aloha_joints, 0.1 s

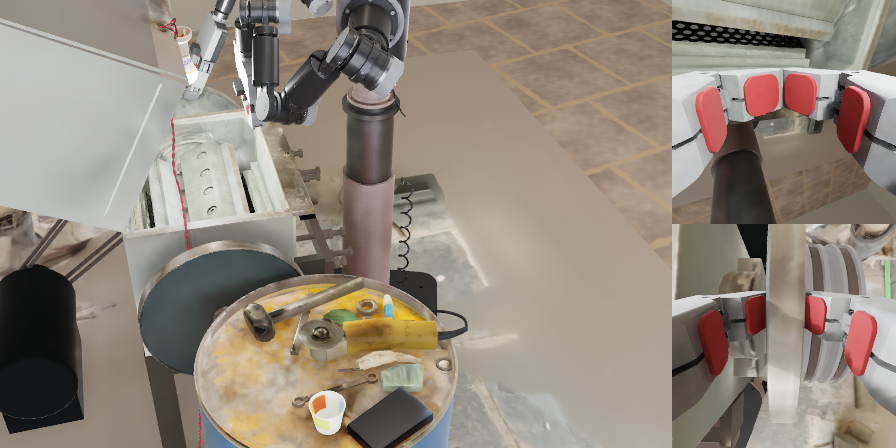R joints -52 89 -144 83 16 -83 -147, 588 -212 88, 42 16 -89, 34 -94 0, 26. L joints -124 -108 148 -112 -31 120 -107, 327 57 164, 5 -34 -94, 36 -87 34, 0. Torso joints 206. Base. Head 24 60. Camera -92 2080 1378, 7 -79 -61, -100 -9 0
[-2.163, -1.891, 2.591, -1.958, -0.540, 2.100, -1.867, 0.00, -0.906, 1.561, -2.511, 1.445, 0.283, -1.444, -2.558, 0.24, 0.206, 0.000, 0.000, 0.000, 0.418, 1.047]

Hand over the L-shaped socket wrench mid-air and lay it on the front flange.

[-2.163, -1.891, 2.591, -1.958, -0.540, 2.100, -1.867, 0.00, -0.909, 1.561, -2.511, 1.438, 0.281, -1.434, -2.549, 0.17, 0.206, 0.000, 0.000, 0.000, 0.416, 1.047]
